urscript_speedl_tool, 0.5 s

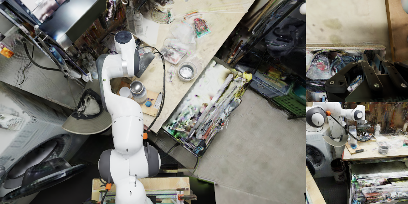R -118 950 410, 0 100 1, -57 1 -82, 24. Camera 1013, 0 97 23, 100 0 0

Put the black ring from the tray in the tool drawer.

speedl(in_tool([0.000, 0.000, 0.000, 0.00, 0.00, 0.00]), a=5)
rq_move(185)
